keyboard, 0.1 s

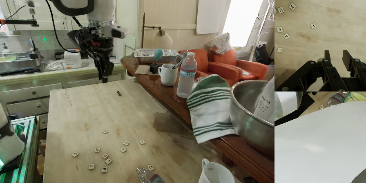R -131 237 561, -6 99 9, -58 -11 81, 30. Camera 493, 1 46 89, 100 -3 0

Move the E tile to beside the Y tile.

> d6 f9 s9 x1
